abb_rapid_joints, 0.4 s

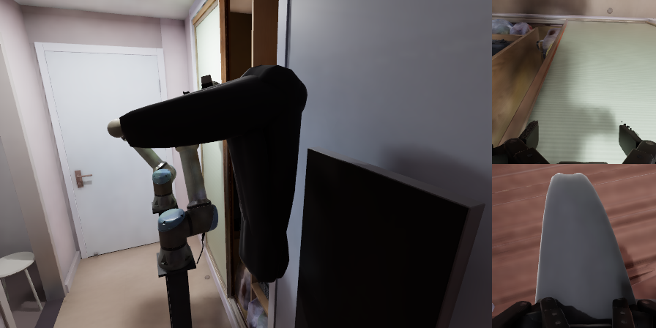R joints 8 -117 103 -161 -112 -74, 92 -738 1714, -25 -96 -10, 25 4 -97, 47. L joints 73 -126 112 -103 -83 -15, 370 363 1417, 46 -1 -89, -1 100 -1, 87. Camera -60 -1345 1765, 35 89 -29, 93 -36 0
T_ROB_R: MoveAbsJ [7.8,-116.8,102.9,-160.9,-112.2,-74.1], vmax, fine, tool0;
T_ROB_R: g_MoveTo 47.5;
T_ROB_L: MoveAbsJ [73.4,-126.4,111.7,-102.6,-83.2,-14.9], vmax, fine, tool0;
T_ROB_L: g_MoveTo 87.5;

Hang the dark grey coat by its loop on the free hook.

T_ROB_R: MoveAbsJ [7.7,-116.7,102.9,-161.0,-112.1,-74.1], vmax, fine, tool0;
T_ROB_R: g_MoveTo 7.9;
